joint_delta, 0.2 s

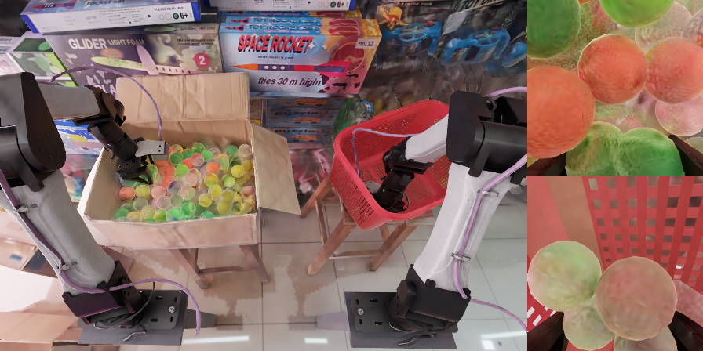R joints -13 134 64 -38 -4 -33, 261 -327 700, -30 14 -94, 29 -93 -23, 62. L joints 15 122 81 -57 12 93, 345 337 822, -9 -24 -97, -97 -21 14, 58. Camera -25 1 1421, 52 1 -85, 1 -100 -1

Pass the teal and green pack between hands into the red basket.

R499499503500501500459 L500500501499500499459
